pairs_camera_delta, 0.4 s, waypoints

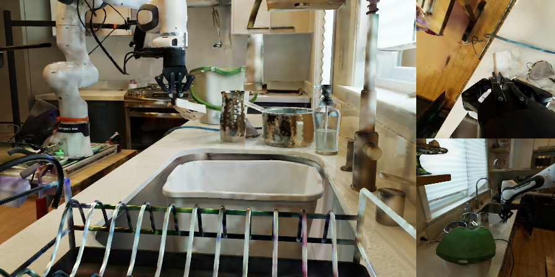R -108 -123 1318, 0 98 19, 93 -7 36, 9. Camera 252, 0 -98 -19

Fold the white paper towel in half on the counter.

position x=+2 y=-6 z=-3 rotation rx=+14.8 ry=+2.0 rz=+4.6 grip=-9
